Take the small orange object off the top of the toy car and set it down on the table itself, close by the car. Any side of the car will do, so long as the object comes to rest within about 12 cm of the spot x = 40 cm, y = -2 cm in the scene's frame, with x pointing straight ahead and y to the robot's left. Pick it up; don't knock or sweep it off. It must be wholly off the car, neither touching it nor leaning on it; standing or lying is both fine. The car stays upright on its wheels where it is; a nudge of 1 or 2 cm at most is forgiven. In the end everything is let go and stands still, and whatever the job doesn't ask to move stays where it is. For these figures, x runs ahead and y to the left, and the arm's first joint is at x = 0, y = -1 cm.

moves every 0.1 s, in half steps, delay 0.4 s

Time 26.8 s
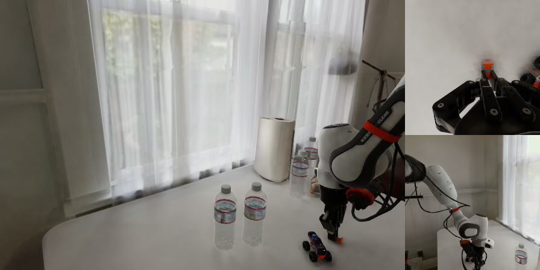C516 R600627404508599489422499437011e636475343

hold
hold
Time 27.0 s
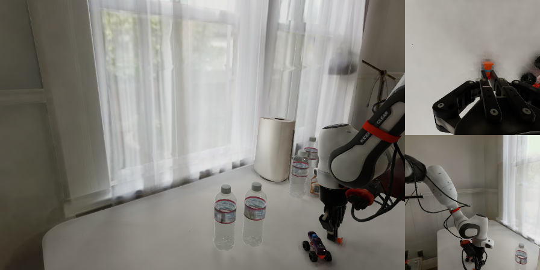C516 R600627404508599489422499437011e636475344

R498498502502500500529
R500498502500500500529
R500500500500500500528
R500500500500502500520
R500500500500500500512
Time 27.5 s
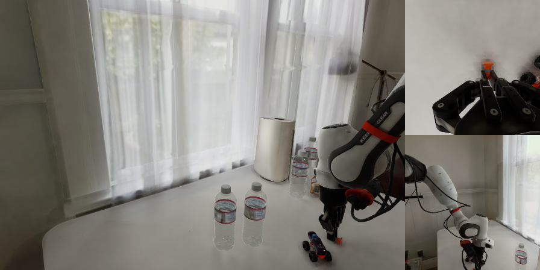C516 R600627404508599489422500437012e636475344

hold
hold
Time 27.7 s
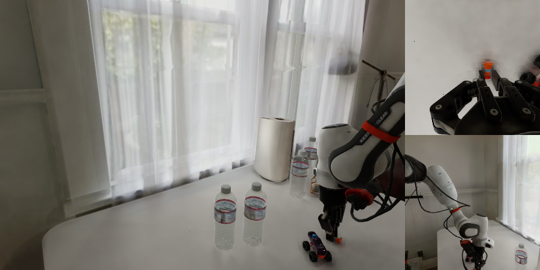C516 R599627404508599490422500437029e636475344

hold
hold
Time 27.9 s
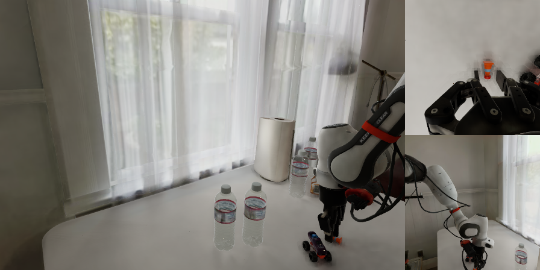C516 R599627404508599490422500437039e636475344

hold
hold
